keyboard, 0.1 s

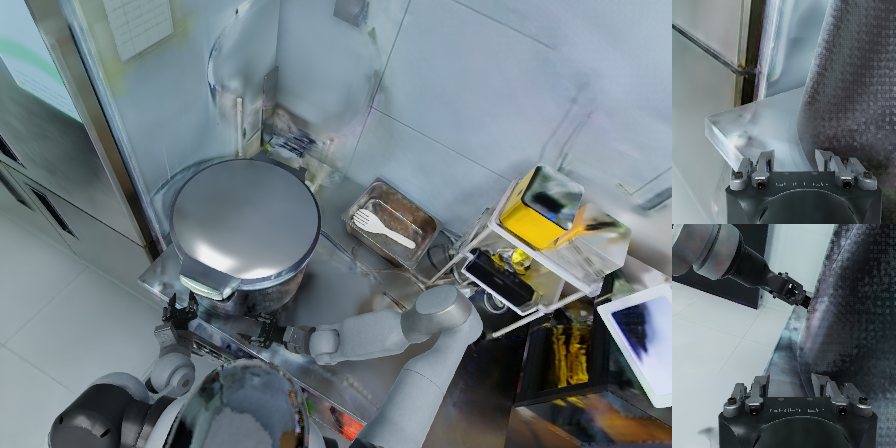R -46 1138 335, -80 53 30, 23 -20 95, 48. L -234 1146 424, -16 47 87, 93 -21 29, 47. Camera 1189, 18 83 53, 98 -21 0

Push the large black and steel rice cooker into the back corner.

R> r1 w2 z3 L> d1 r1 w1 z3
